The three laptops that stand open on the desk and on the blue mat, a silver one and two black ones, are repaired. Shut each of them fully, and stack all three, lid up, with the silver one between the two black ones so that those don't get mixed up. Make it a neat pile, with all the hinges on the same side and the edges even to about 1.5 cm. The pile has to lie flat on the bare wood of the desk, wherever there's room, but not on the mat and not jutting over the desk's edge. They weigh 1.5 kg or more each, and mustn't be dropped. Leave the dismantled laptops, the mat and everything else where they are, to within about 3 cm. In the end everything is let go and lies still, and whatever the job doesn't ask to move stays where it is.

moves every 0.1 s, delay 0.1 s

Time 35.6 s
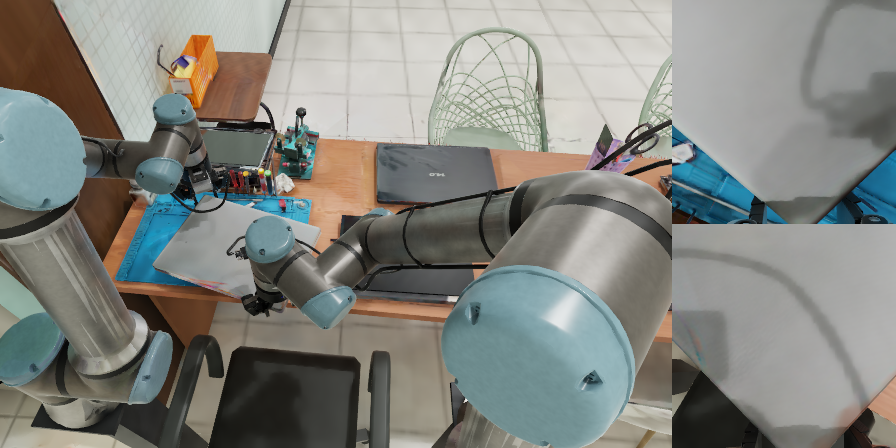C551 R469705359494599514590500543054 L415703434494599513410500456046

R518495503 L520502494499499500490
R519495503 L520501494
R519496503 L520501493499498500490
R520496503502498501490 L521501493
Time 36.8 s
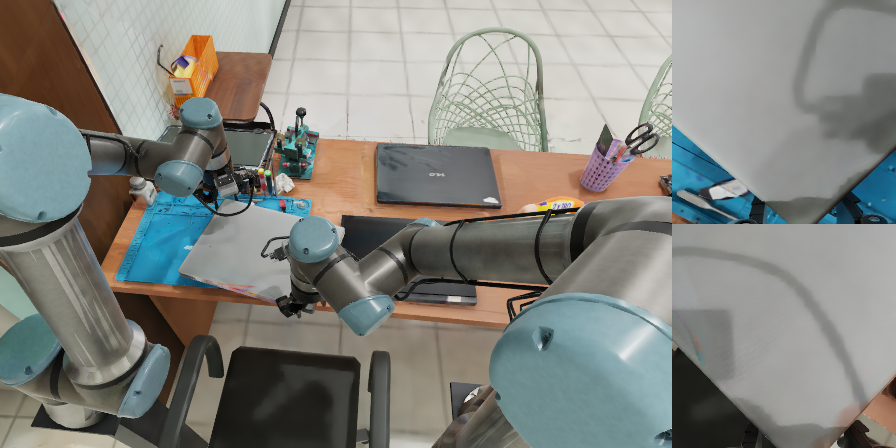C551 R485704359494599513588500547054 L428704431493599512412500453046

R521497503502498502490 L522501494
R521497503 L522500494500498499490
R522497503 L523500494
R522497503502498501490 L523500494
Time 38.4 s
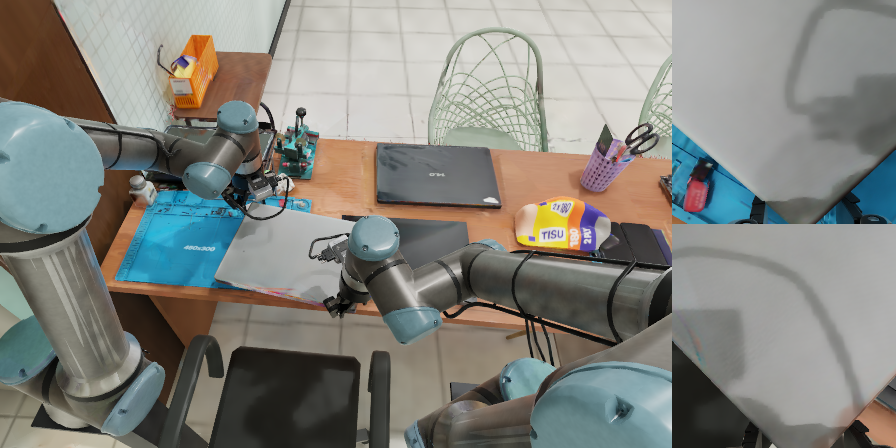C551 R508704359492599513585500552054 L446704428492599512415500447046

R522497505 L522501496
R522497505502498501490 L522500496499498499490
R522498505 L523500496
R522498505501498501490 L523500496
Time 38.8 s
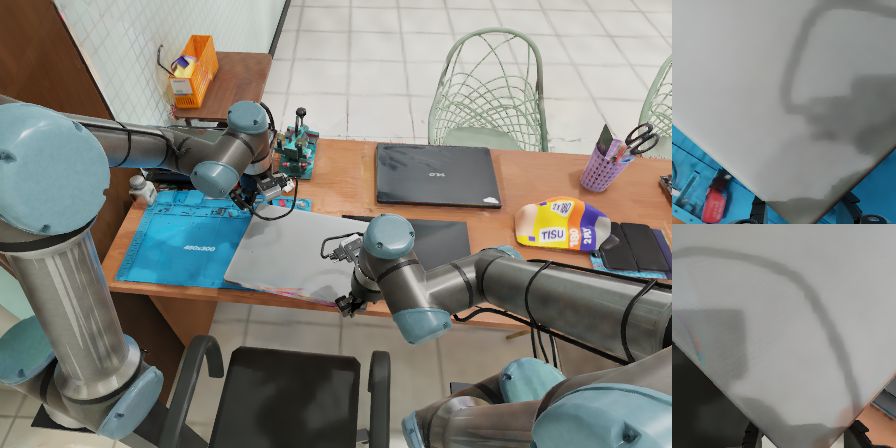C551 R513704360492599513585500553054 L451704428492599512416500446046

R519498505 L521500496500498499490
R520498505501498501490 L521500496
R520498505 L521500496
R521498506501498501490 L522500497500499500490
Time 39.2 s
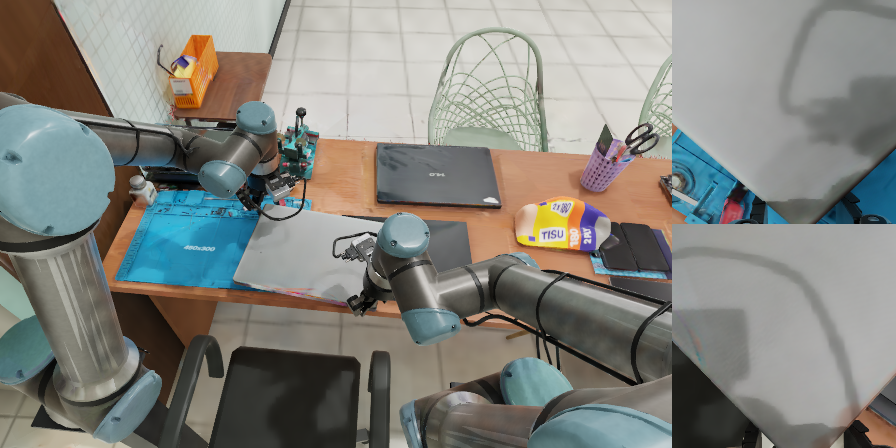C551 R519704360492599513584500555054 L455704427492599512417500445045

R521497506 L523500497
R522497506501498501490 L523500497499498500490
R522497506 L523500497
R522498506501498501490 L523500497
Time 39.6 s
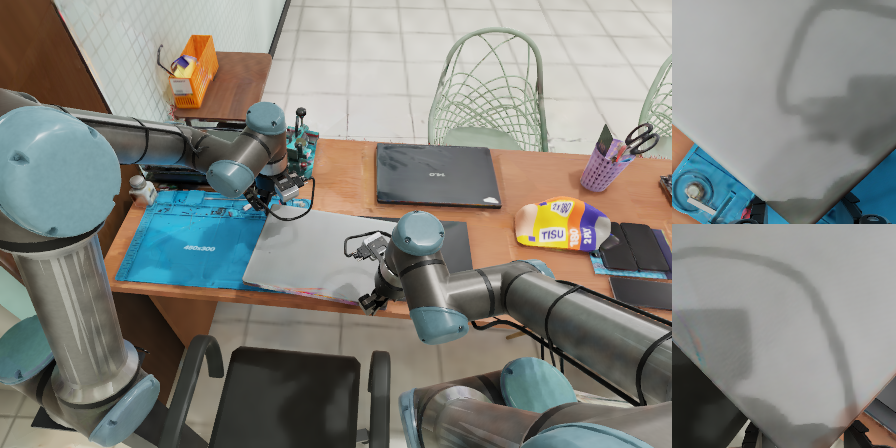C551 R524704361491599512583500556054 L460704427492599512417500444045

R519498506 L521500497
R519498506501498501490 L521500497500499499490
R520498506 L521500498
R521498506501498501490 L522500498500498499490
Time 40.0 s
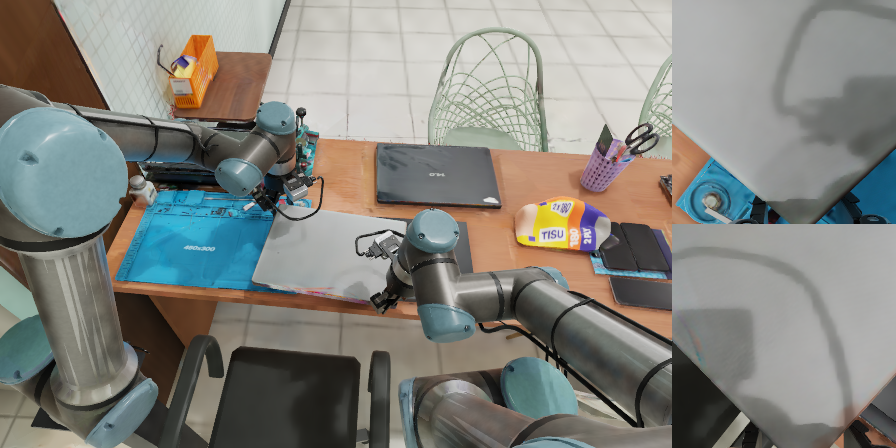C551 R530704362491599512582500557054 L464704427492599511418500442045

R522498507 L523500498
R522498507502498500490 L523500498
R522498507502498500490 L524500498499498500490
R522498507501498500490 L524500498
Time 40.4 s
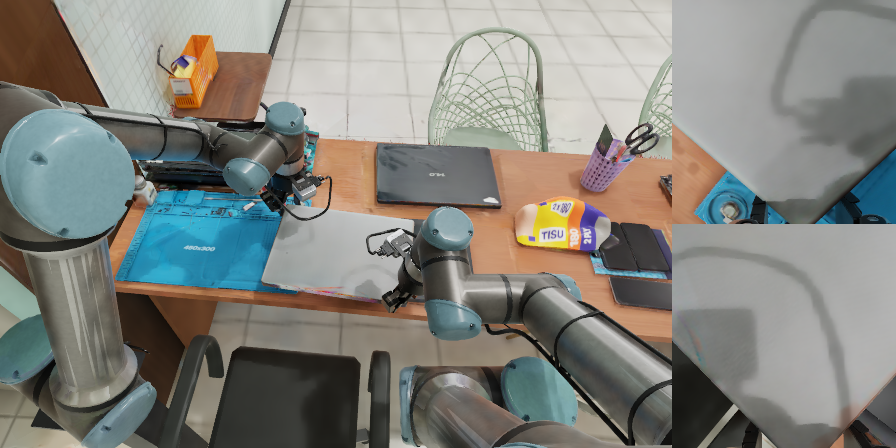C551 R535704363491599512581500558054 L469704427492599511419500441045

R519498506 L521500498
R519498506501498501490 L521499498
R519498506 L521499498500499499490
R521498506501498501490 L522499498
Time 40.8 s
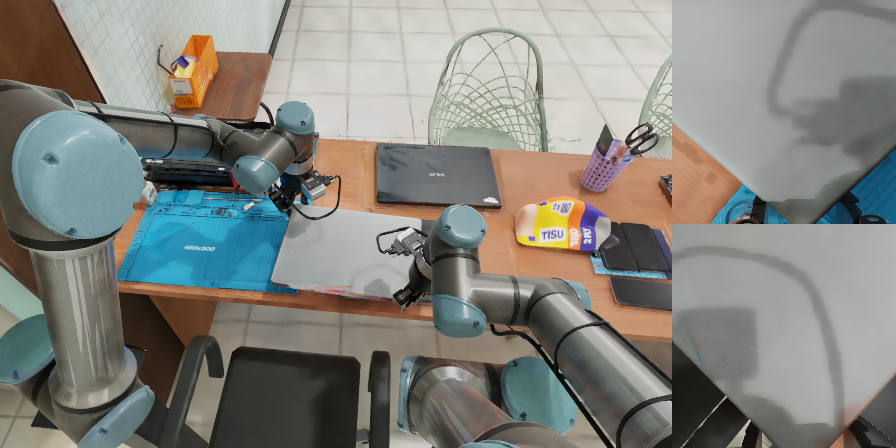C551 R541704364491599512581500559053 L473704427491599511420499440045

R521499507 L523499498500498499490
R522499507501498501490 L524500498
R522499507 L524500498
R522499507501497501490 L524500498
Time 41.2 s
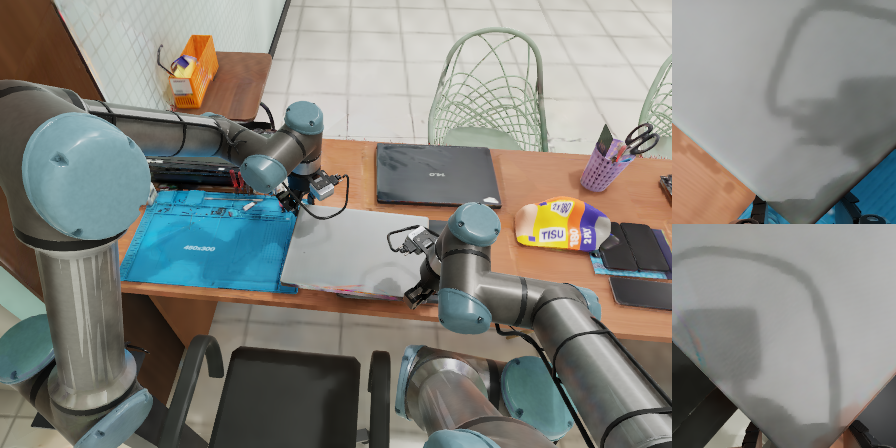C551 R546704365491599512580500560053 L478704427491599511421500439045

R519498506 L522499498500499500490
R519498506 L522499498
R519499506 L522499498500498500490
R520499507501498501490 L523500498
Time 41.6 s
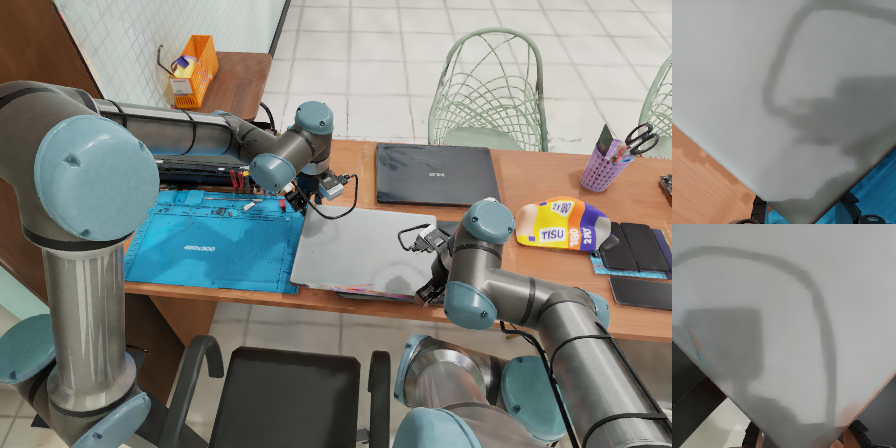C551 R552704366490599512579500562053 L483704427491599511422500438045

R521499507 L523500498
R522499507501498501490 L524500498499498499490
R522499507 L524500498
R522499507501498501490 L524499499
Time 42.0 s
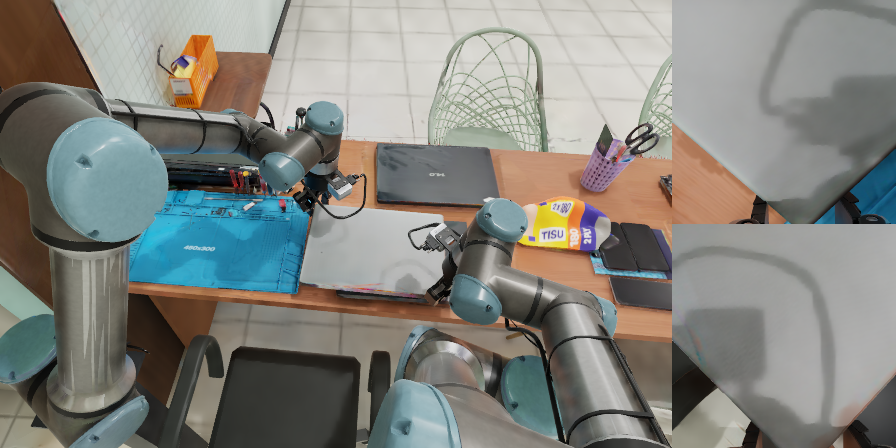C551 R557704367490599512578501563053 L487704428490599511423499436044

R520498507 L522499498
R519499507501498500490 L521500498500499499490
R517500507 L519501498
R515500506 L518501498
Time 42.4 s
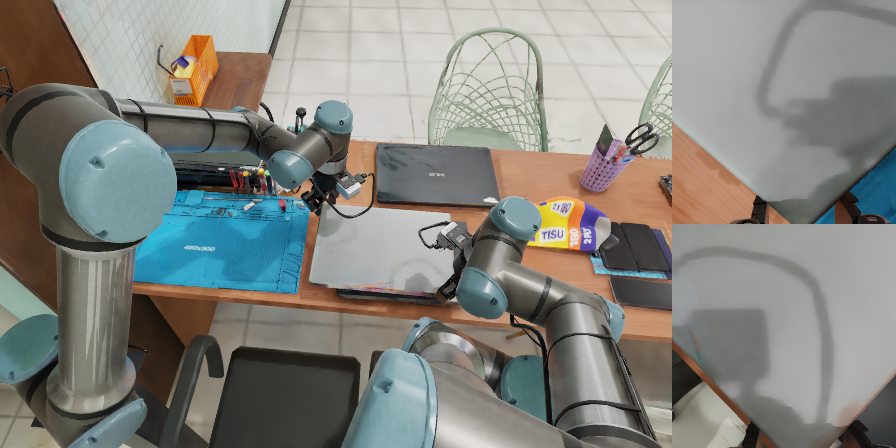C551 R562705368490599512577501564053 L491704428490599510424499435044

R514501506501498500490 L517501498
R513500506 L517501498500499499490
R512500506 L516501498
R511500505 L515501498
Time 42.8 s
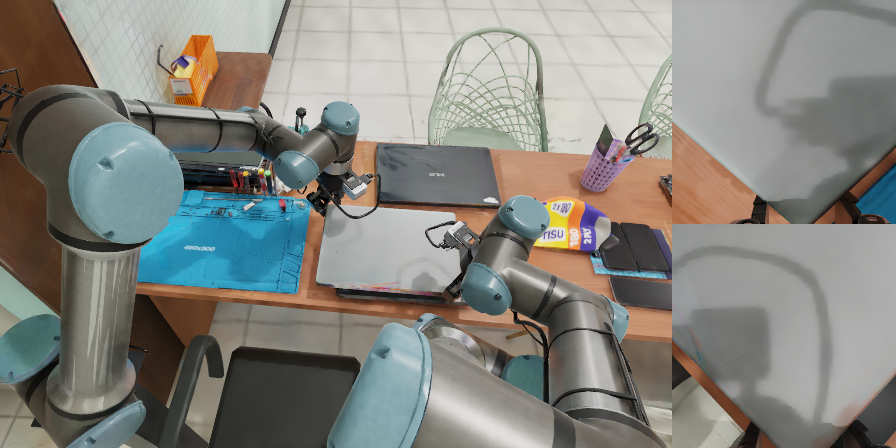C551 R566705369490599511576500565053 L494704428490599511424500435044

R510500505 L513501498
R509500505 L512501498
R508500505501499501490 L511500498
R507500505 L511500498
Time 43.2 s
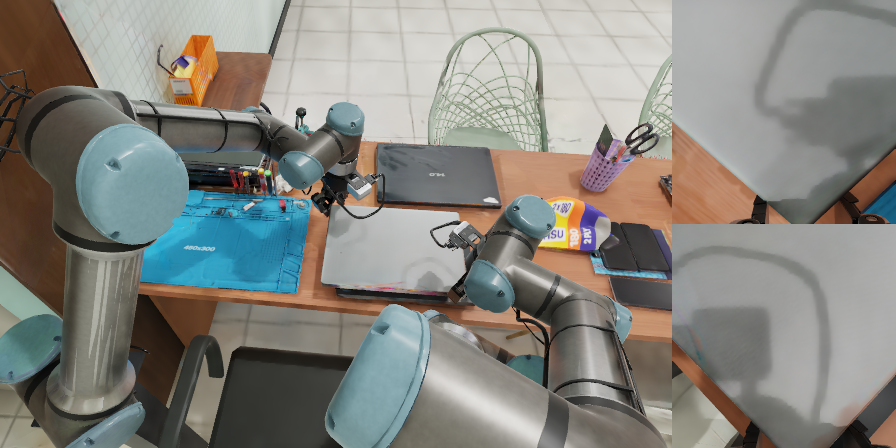C551 R569705369490599511576500565053 L496705428490599511425500434044

R506500505 L510500498499499499490
R505500504 L510500497
R504500504 L509500497
R504499504 L509500497
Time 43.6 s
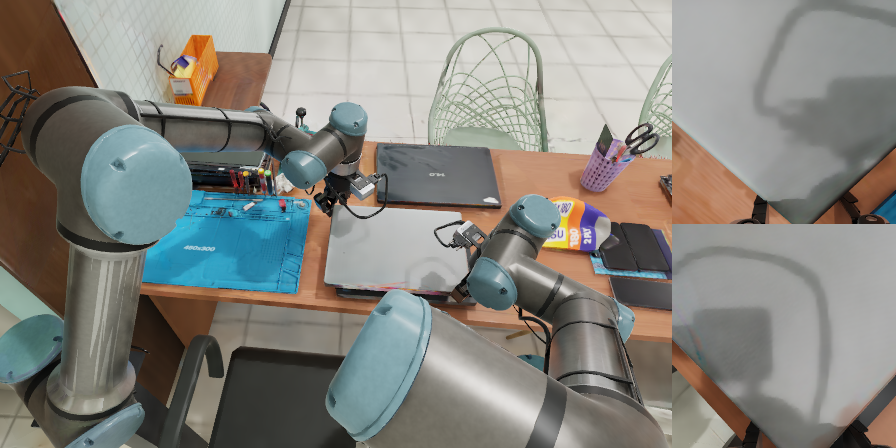C551 R571706370489599511575501566053 L498705428490599510425500434044

R503499504 L509500497
R503499504 L508500497
R503499504502499500490 L508500497
R503499504 L508500497
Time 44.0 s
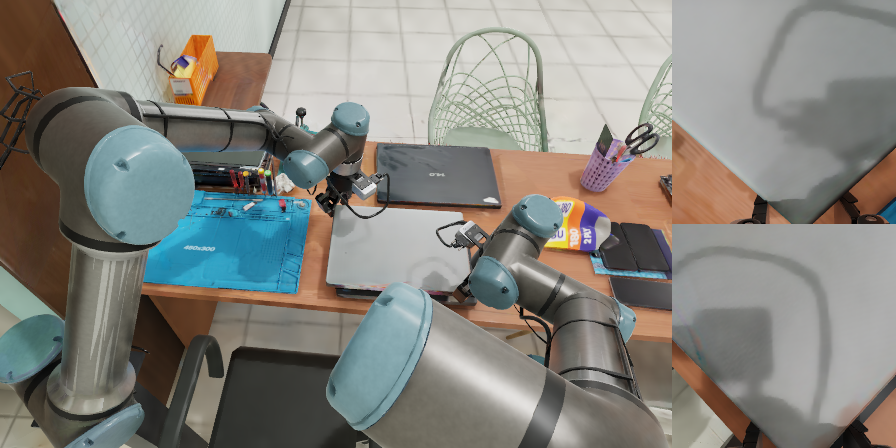C551 R572706370489599511575501566053 L499705428490599510426499433043

R503499505 L508500497
R502500504 L508500497
R502500504 L508500497
R502500503 L508500497
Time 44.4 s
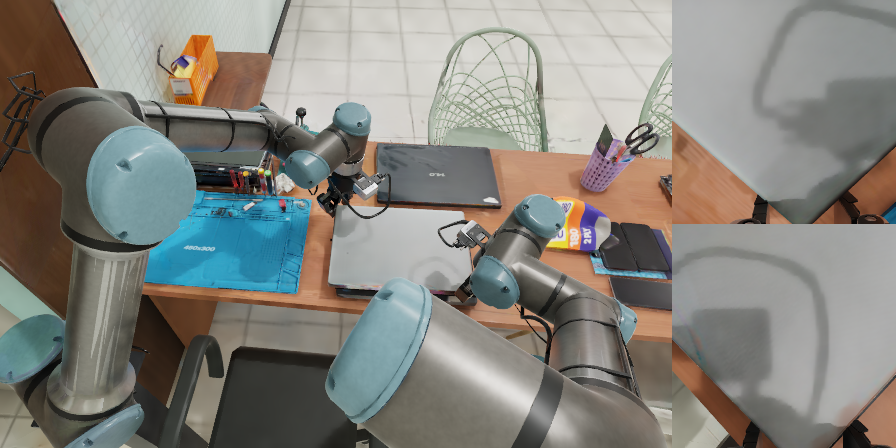C551 R573706370490599512575500566053 L500705428490599510426500433043

R502500503 L508500497
R501500503 L508500497
R501500503 L507500497
R500500503 L506500497
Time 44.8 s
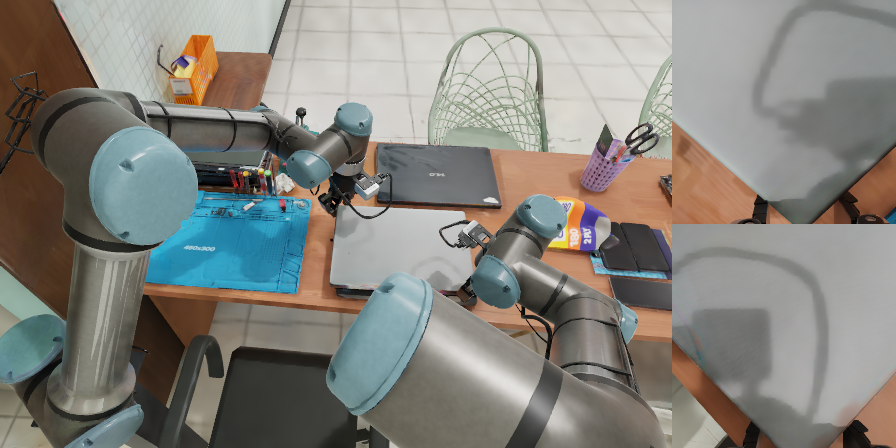C551 R574706371490599512575500566053 L500706428490599510426499433043

R499499503 L505499497
R499499503 L505499497
R498499503 L505499497
R498499503 L505499497
R498499503 L505499497
R498499503 L505499497
R498499503 L505499497
R498499503 L505499497
R498499503 L505499497
R498499503 L505499497
R499500502 L505500496
L505501496
R499501501 L505501495
R500502500 L505502495
R500503500 L505503494
R500500500500500500490 L500500500500500500490
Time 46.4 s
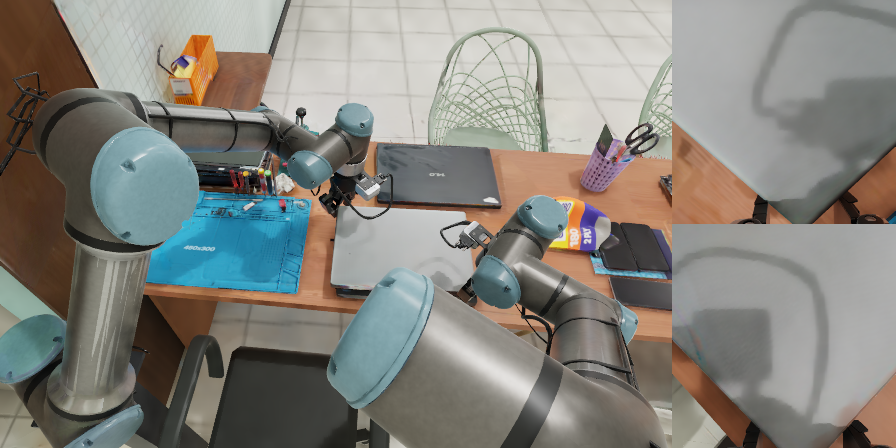C551 R574707370490599512575500566053 L501706428490599510426499433043

R500500500 L500500500
R500499500 L499499501
R501499499 L498499502
R502499499 L498500502500500500495
